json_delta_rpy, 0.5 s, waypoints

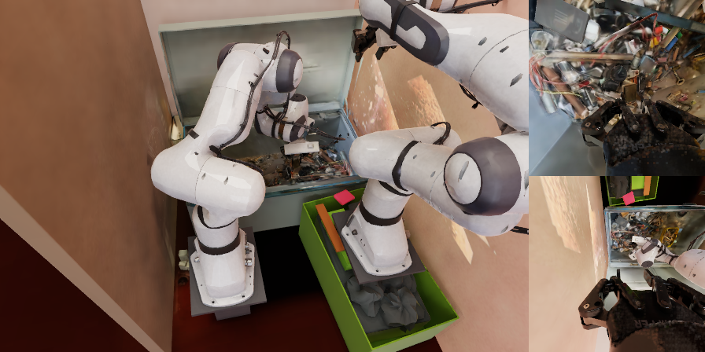R 308 -249 662, 34 -1 -94, 0 100 -1, 56. L 480 -127 83, 0 -5 -100, 10 99 -5, 31. Camera -468 189 1138, 64 -12 -76, -19 -98 -1

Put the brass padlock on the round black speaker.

{"right": {"position": {"x": 0.1, "y": 0.0, "z": 0.1}}, "left": {"position": {"x": -85.2, "y": 164.3, "z": 40.5}, "rotation": {"roll": 7.2, "pitch": 4.2, "yaw": 28.0}, "grip": 0.23}}
